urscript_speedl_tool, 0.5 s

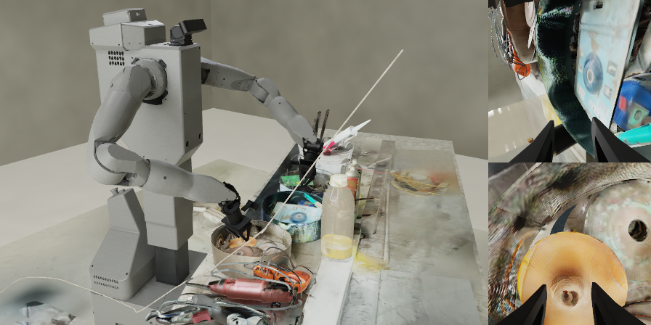R -5 856 1529, 28 93 25, 67 0 -74, 38. L 249 746 1783, -31 57 -76, 21 82 53, 31. Camera 907, 0 34 94, 100 0 0

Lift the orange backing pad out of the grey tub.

speedl(in_tool([0.000, 0.004, 0.001, 0.00, 0.00, 0.00]), a=5) # right
rq_move(148) # right
speedl(in_tool([0.005, -0.024, -0.016, 0.00, 0.00, 0.00]), a=5) # left
rq_move(164) # left
